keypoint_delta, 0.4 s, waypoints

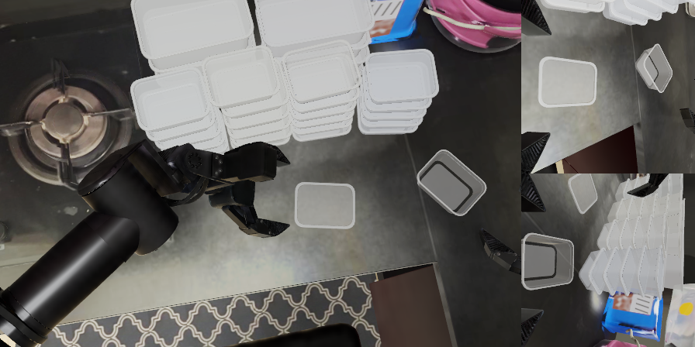R 397 937 185, -66 35 66, 70 0 71, 103. L 50 941 199, 70 72 -2, -2 -1 -100, 103. Camera 1023, 0 97 25, 100 0 0

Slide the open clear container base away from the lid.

R500492497499500501499500501 L500488501501498505503495496
